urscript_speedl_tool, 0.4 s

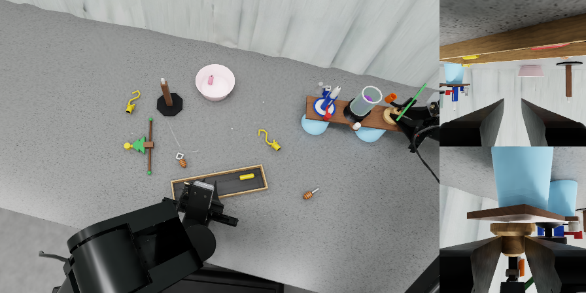R 464 632 338, -66 40 64, -70 -1 -72, 25. L -14 655 157, 26 35 90, -96 1 28, 24. Camera 743, 2 93 36, 100 -2 0

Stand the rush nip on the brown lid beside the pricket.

speedl(in_tool([0.000, 0.000, 0.000, 0.00, 0.00, 0.00]), a=5) # right
rq_move(240) # right
speedl(in_tool([0.000, 0.000, 0.000, 0.00, 0.00, 0.00]), a=5) # left
rq_move(184) # left
